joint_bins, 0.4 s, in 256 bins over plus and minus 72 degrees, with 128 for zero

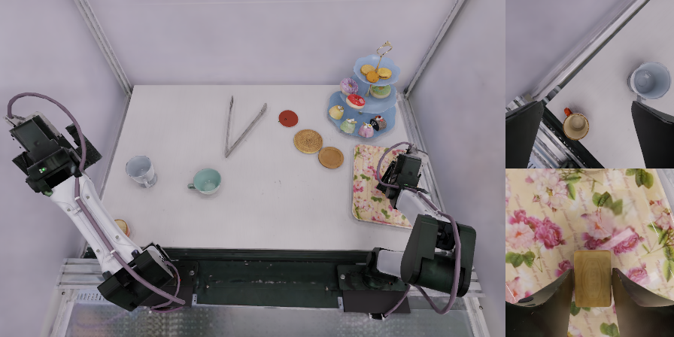R joints -15 72 28 -2 12 13, 281 -406 43, 60 -36 -72, -53 -85 0, 35. L joints 42 61 78 -56 -4 -3, 198 497 302, 53 57 -63, 73 -69 -1, 86. Camera -178 14 941, 50 3 -86, 3 -100 -2

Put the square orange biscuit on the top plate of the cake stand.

127 127 158 102 122 122 27 128 128 128 128 128 128 255
